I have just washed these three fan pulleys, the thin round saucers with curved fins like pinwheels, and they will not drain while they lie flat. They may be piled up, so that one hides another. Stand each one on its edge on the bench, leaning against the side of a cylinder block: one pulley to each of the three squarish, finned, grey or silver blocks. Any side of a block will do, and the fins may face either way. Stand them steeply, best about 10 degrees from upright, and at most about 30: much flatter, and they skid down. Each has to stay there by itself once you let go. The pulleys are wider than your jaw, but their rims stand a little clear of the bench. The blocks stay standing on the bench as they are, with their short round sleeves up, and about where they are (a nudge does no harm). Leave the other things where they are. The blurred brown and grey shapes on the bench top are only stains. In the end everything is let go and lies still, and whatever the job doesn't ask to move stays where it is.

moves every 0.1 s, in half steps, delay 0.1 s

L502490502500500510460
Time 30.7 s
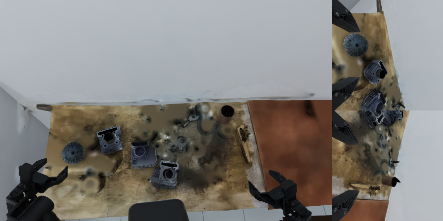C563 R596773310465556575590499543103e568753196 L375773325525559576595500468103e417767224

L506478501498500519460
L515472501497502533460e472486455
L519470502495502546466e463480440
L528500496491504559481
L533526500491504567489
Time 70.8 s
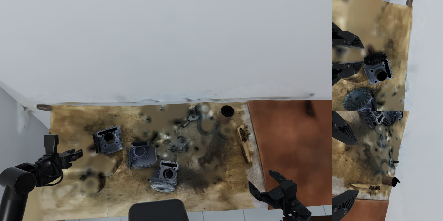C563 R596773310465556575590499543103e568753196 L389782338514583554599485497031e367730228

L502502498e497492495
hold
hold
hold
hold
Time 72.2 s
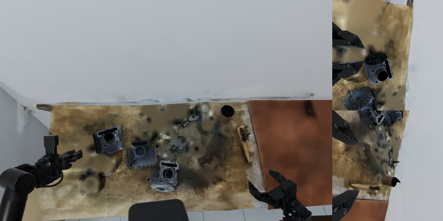C563 R596773310465556575590499543103e568753196 L389783338515583554599485497031e367729227

done
